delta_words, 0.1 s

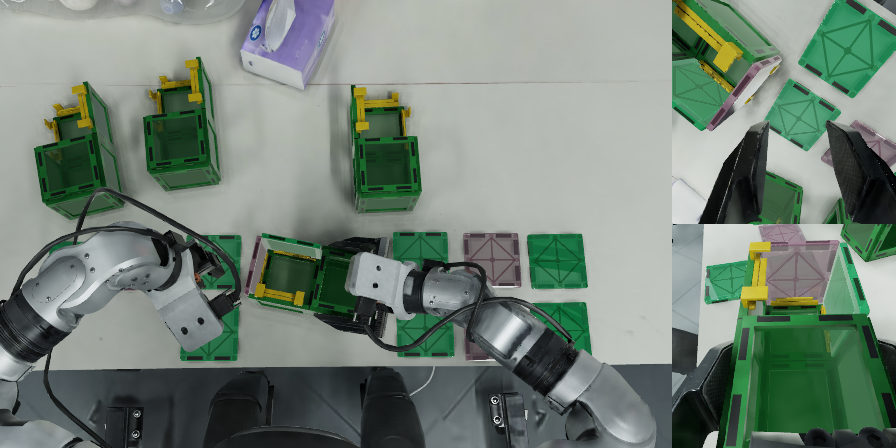R -7 790 119, -86 48 18, 20 -2 98, 81. L -154 757 117, 23 97 1, -85 21 -48, 36. Camera 860, 0 97 24, 100 0 0

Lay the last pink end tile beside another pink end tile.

R right 4 down 10 near 4 tipnear 2 tipright 1 close 15 L right 17 up 4 away 13 tipaway 8 cw 16 tipleft 7 close 1
